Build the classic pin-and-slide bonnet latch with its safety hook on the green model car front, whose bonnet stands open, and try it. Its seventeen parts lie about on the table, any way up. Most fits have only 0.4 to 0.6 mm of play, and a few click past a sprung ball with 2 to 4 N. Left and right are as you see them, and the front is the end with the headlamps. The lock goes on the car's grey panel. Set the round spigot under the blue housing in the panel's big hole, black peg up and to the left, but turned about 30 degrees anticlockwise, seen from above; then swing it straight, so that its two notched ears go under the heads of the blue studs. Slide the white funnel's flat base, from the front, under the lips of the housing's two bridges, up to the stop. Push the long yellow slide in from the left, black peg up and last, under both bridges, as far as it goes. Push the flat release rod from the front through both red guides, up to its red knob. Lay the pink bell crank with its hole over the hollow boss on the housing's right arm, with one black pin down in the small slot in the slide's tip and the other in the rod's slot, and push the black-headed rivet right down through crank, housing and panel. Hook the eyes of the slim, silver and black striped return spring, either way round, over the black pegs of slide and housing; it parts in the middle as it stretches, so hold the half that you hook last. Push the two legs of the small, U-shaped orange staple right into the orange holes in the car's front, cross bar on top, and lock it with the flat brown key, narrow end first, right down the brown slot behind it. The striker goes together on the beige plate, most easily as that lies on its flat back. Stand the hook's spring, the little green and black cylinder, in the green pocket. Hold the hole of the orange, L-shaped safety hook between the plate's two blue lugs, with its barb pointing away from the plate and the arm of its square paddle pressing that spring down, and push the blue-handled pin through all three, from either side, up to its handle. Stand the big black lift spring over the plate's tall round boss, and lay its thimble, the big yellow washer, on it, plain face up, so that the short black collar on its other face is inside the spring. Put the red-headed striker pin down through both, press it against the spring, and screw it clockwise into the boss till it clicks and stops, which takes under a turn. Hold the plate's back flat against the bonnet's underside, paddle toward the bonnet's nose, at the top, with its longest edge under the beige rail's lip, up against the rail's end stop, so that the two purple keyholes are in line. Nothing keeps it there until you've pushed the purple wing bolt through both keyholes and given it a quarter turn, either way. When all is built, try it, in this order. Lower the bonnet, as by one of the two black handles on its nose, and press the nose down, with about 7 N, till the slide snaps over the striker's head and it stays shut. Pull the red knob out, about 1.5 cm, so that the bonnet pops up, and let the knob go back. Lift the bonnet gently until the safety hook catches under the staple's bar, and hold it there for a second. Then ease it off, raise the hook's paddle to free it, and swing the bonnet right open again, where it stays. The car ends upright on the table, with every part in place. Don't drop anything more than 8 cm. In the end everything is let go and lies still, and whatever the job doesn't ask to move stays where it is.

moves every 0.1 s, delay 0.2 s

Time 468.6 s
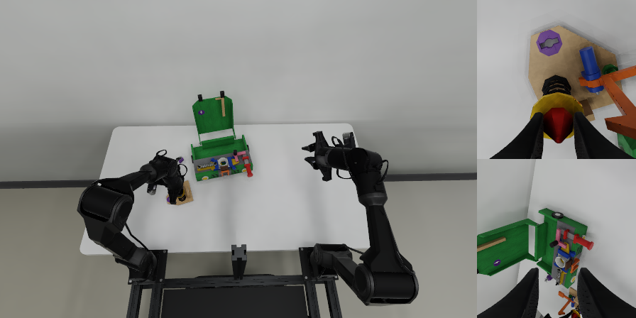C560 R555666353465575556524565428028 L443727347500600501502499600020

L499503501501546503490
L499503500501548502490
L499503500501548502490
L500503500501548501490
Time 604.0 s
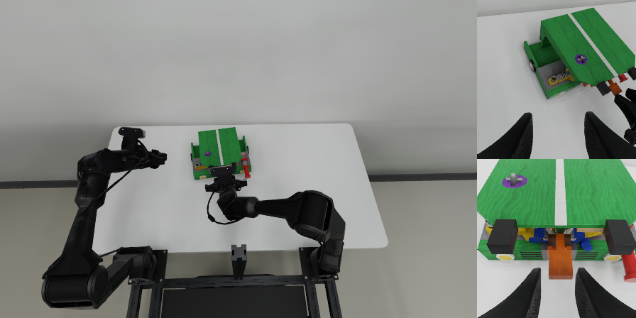C560 R487709356487564575599502515025 L439667353534576555594477473037

R498507510
R498504509
R498502509501501501505
R497500509501501502505
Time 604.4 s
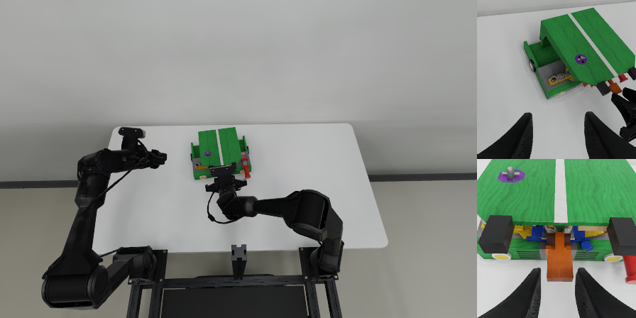C560 R487712357488565575599500516025 L439667353534576555594477473037

R497500510
R497501511
R497501510
R497499508
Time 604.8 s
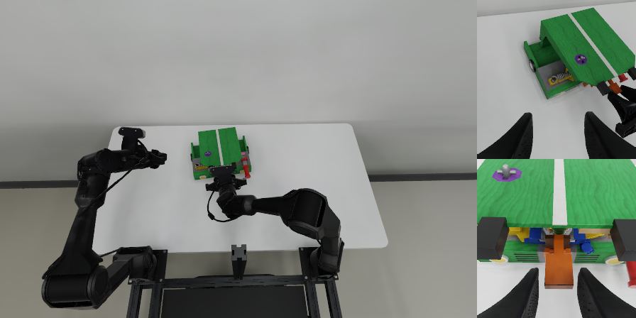C560 R487714359488564576599500515028 L439667353534576555594477473037

R497497506
R497496504
R498496504
R498496504501501501471
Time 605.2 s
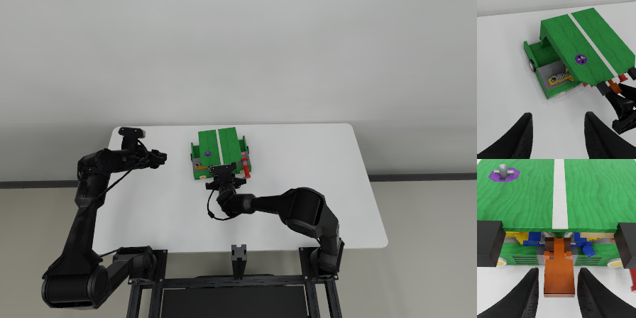C560 R487715360488564576599501515028 L439667353534576555594477473037

R498496504501501501471
R499497503500501501481
R499497503500500501481
R499497503500500501481
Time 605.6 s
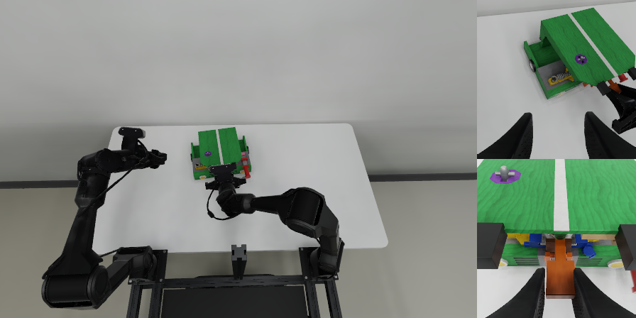C560 R487714360488564576599501515019 L439667353534576555594477473037

R499497503
R499497502
R500498502
R499498502
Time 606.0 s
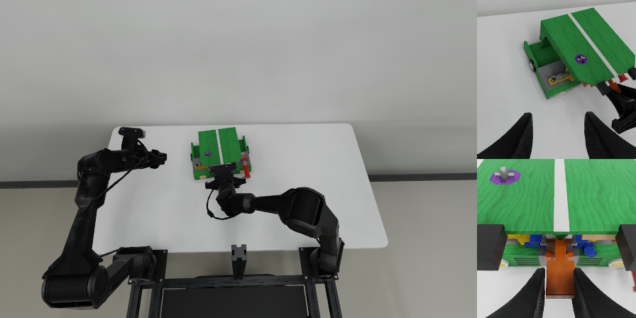C560 R487714360488565575599502514019 L439667353534576555594477473037

R500498502
R500498502
R500498502
R500498502
R500498502
R500498502
R500498502
R500498501
R500498501
R500496502495500499490
R500493502490500498490
R500491502485499498490
R500491502484499498490
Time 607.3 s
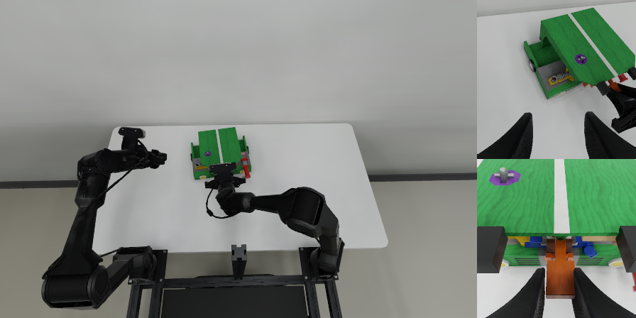C560 R486714360489567574599502514019 L439667353534576555594477473037

R501491502483498498490
R502492502483498497490
R501489504487498498490
R501486506491499499490
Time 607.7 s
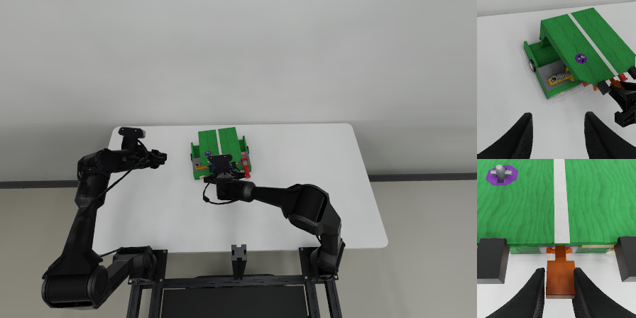C560 R486711361491579560599501513019 L439667353534576555594477473037

R501486507493499499490
R500486507494499498490
R500493504496499498490
hold
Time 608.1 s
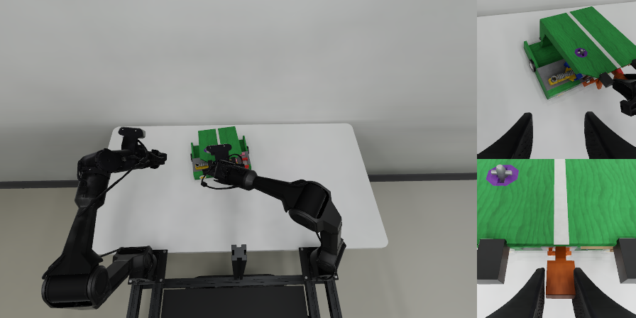C560 R486705363491585552599502514019 L439667353534576555594477473037

R501504497
R501505496
R501505496
R501505497
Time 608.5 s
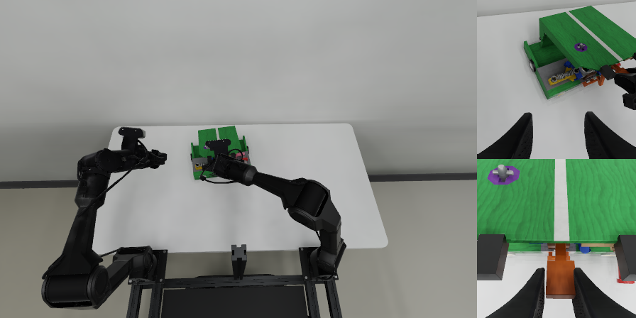C560 R486703365492586550599501514019 L439667353534576555594477473037

R501505497
R501504498
R501503498
R501503498
R500502499
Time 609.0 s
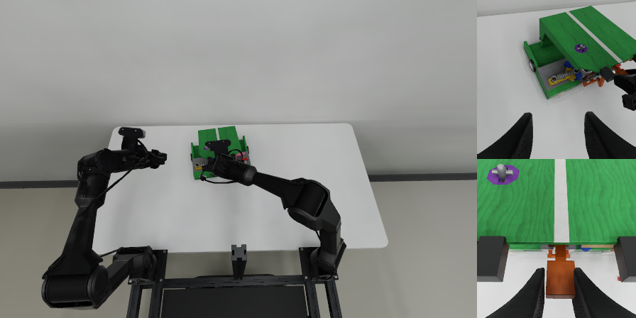C560 R486704364492587549599501514019 L439667353534576555594477473037

hold
hold
hold
R499487509499500500490
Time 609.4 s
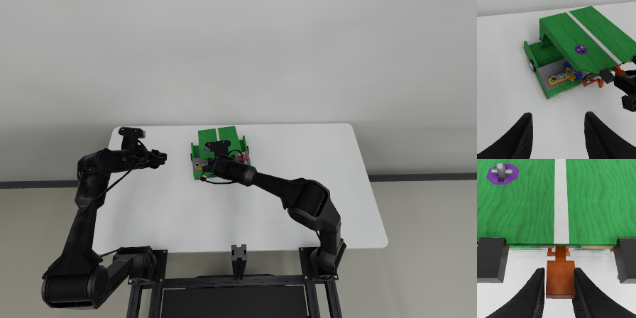C560 R486704364492587549599501514019 L439667353534576555594477473037

R497473517497500500490
R496469522504500501490
R496469523512500503490
R496473523517500504490
R495472524520500505490
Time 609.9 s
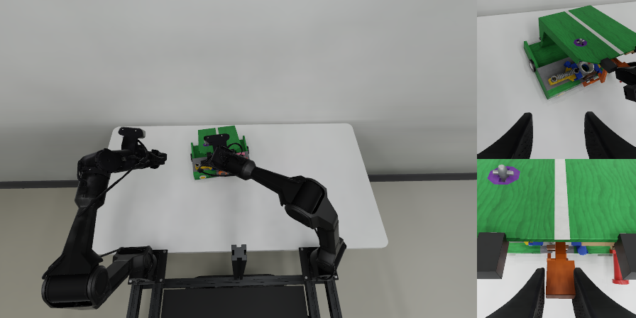C560 R485699367493587548599500514019 L439667353534576555594477473037

R495465533521499505490
R494456544524499506490
R493449557525498506490
R491447567526498506490
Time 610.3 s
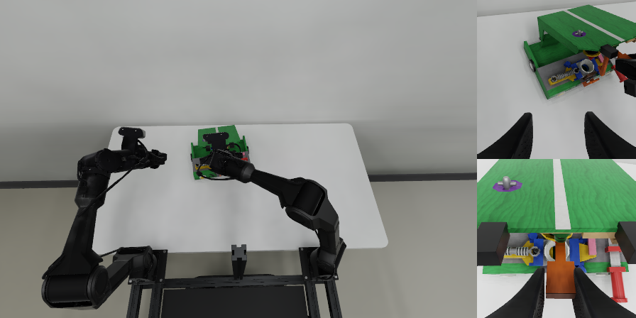C560 R485695371493580559599499513020 L439667353534576555594477473037

R492454566523498505490
R492464560520499504490
R493472552517499503490
R493478549516499503490
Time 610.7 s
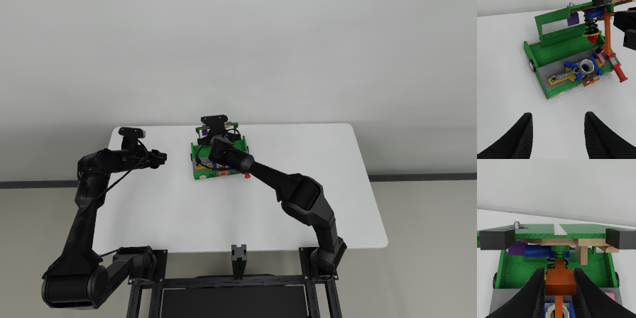C560 R482682389490564576599500513020 L439667353534576555594477473037

R493481549516499503490
R493484546515499503490
R494488540513499503490
R495490533511499503490
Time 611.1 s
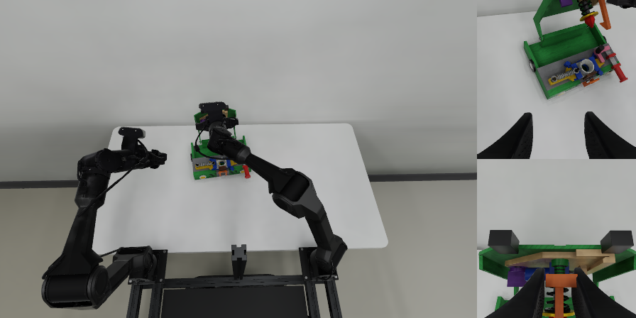C560 R480677404488552585599500514020 L439667353534576555594477473037

R497492521507499503490
R497493519506499502490
R498493518506500502490
R497493517506500502490
